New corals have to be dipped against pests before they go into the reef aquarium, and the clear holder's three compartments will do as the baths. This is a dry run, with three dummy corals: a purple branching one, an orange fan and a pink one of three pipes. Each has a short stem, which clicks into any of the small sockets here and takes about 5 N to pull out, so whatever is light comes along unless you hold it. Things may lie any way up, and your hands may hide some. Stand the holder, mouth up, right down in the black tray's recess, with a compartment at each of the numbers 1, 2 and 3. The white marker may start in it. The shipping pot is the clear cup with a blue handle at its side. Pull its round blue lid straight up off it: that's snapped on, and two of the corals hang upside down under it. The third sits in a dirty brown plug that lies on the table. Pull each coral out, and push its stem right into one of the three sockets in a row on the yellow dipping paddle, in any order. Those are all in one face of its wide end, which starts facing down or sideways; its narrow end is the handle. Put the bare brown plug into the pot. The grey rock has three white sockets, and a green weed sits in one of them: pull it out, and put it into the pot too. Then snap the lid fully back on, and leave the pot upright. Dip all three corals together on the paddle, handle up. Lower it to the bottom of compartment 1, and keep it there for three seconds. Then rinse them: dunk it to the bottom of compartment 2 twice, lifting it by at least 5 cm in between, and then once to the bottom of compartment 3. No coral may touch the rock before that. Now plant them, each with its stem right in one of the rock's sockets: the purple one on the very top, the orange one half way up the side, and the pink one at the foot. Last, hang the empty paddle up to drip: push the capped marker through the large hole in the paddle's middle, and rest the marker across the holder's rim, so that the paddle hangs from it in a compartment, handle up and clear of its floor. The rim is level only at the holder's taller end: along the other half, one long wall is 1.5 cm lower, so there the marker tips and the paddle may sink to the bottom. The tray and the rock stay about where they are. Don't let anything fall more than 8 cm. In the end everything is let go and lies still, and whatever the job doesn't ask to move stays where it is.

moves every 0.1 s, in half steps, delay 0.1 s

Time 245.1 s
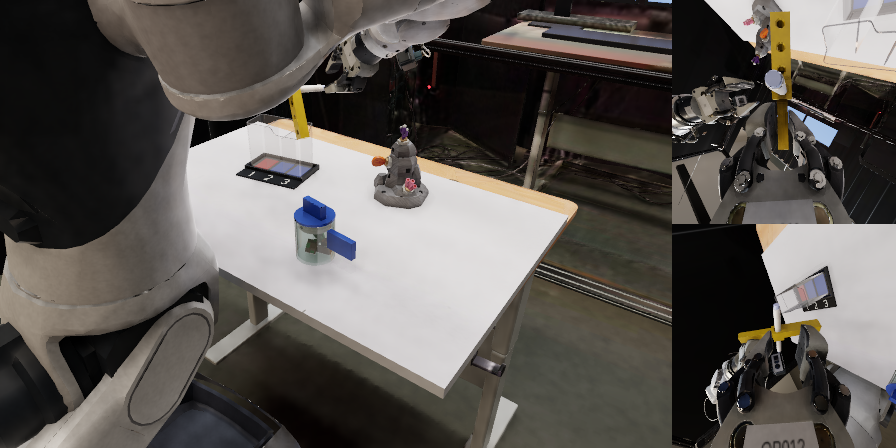C531 R496567485453563561525576440033e542497375 L476565494582557510459546579014e356490486

L475462560517474512490
L482472536512484509490
L484482522512482509490
L477494526515472513490
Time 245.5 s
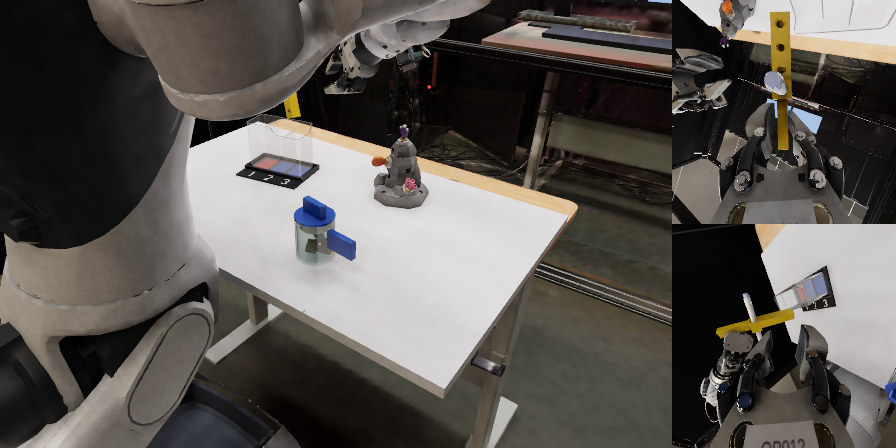C531 R496568485453564561525576440033e542497375 L471559505574561528443534575014e353488484

L478496517517472515490
L479500511518474517490
L479502509519472515490
L479504509518472517490
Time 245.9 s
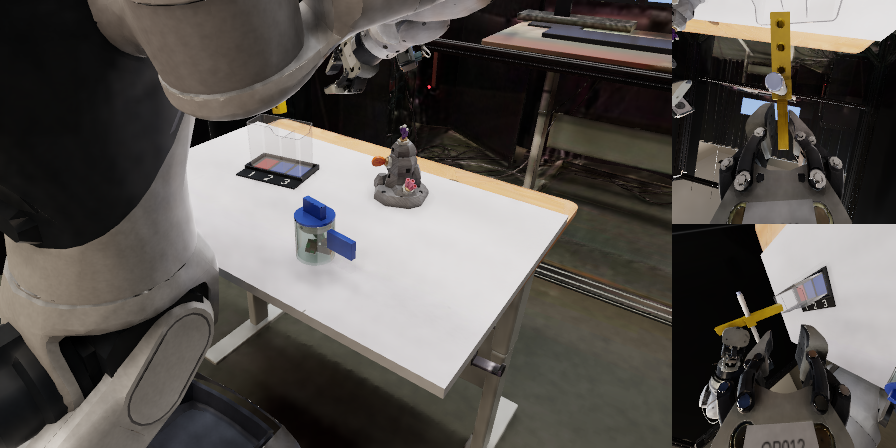C531 R496568485453564561525576440033e542497375 L465559510557564551424518563014e358485485

L479506509517474515490
L480504510518474514490
L483530511515482513490e591450500
L493554510512492509490e573494507
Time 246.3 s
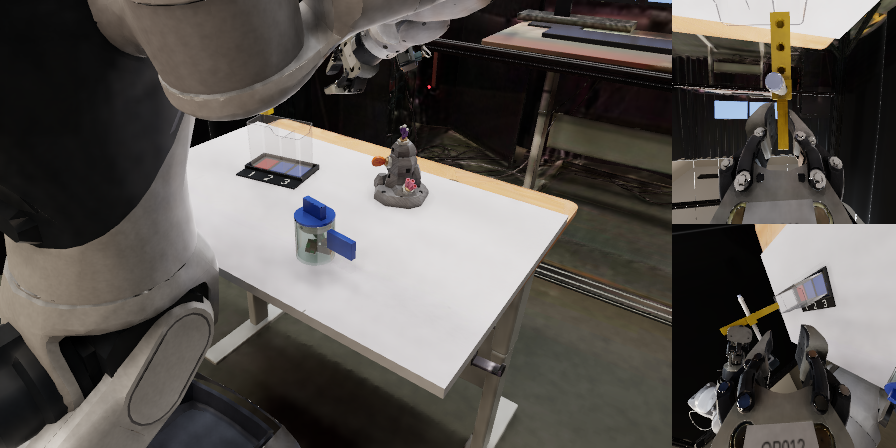C531 R496568485453564561525576440033e542497375 L460561512539563567412504547014e371481487

L492568506504496505490
L496562501
L498550501
L498528501e539486495
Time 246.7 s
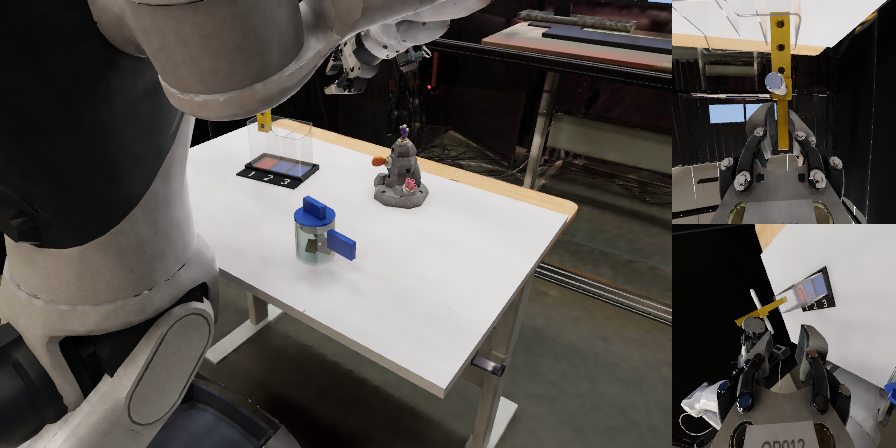C531 R496568485453564561525576440033e542497375 L460572513536561570411500545014e381482489

L498522501e544474491
L499516506
L496522505
L498520501e531492494
